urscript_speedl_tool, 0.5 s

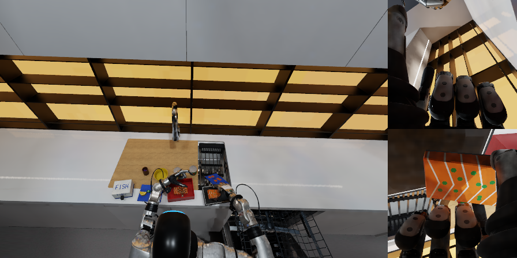R 140 842 338, -60 80 -1, 13 9 -99, 44, tips -8 -67 143, -8 -126 145, 3 -82 91, 19 -84 92, 32 -91 85. L -4 787 388, 90 0 -44, 41 -33 85, 58, tips -8 66 141, -7 140 142, 6 89 85, 19 95 84, 32 100 78. Camera 963, 2 71 71, 100 -3 0

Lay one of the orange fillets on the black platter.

speedl(in_tool([0.049, 0.015, 0.008, -0.17, 0.57, 0.04]), a=5) # right
rq_move(161) # right
set_thumb([0.000, 0.000, 0.000]) # right
set_index([0.000, 0.000, 0.000]) # right
set_middle([0.000, 0.000, 0.000]) # right
set_ring([0.000, 0.000, 0.000]) # right
set_little([0.000, 0.000, 0.000]) # right
speedl(in_tool([0.000, 0.000, 0.000, 0.00, 0.00, 0.00]), a=5) # left
rq_move(63) # left
set_thumb([0.000, 0.000, 0.000]) # left
set_index([0.000, 0.000, 0.000]) # left
set_middle([0.000, 0.000, 0.000]) # left
set_ring([0.000, 0.000, 0.000]) # left
set_little([0.000, 0.000, 0.000]) # left
